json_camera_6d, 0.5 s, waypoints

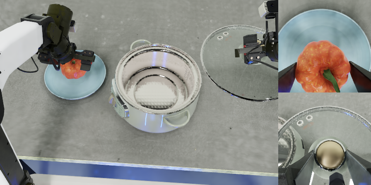R 271 -102 640, -9 -14 99, 99 -12 7, 45. L -203 -85 852, 5 24 97, 98 18 -10, 76. Camera 753, 1 -53 -85
{"right": {"position": [0.271, -0.102, 0.640], "rotation": [-0.104, -0.983, -0.151, 0.991, -0.116, 0.072], "gripper": 0.045}, "left": {"position": [-0.203, -0.085, 0.852], "rotation": [0.199, -0.954, 0.226, 0.979, 0.181, -0.099], "gripper": 0.076}}

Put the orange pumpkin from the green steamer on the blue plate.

{"right": {"position": [0.271, -0.102, 0.640], "rotation": [-0.104, -0.983, -0.150, 0.991, -0.116, 0.072], "gripper": 0.024}, "left": {"position": [-0.207, -0.084, 0.859], "rotation": [0.190, -0.957, 0.218, 0.980, 0.173, -0.093], "gripper": 0.055}}
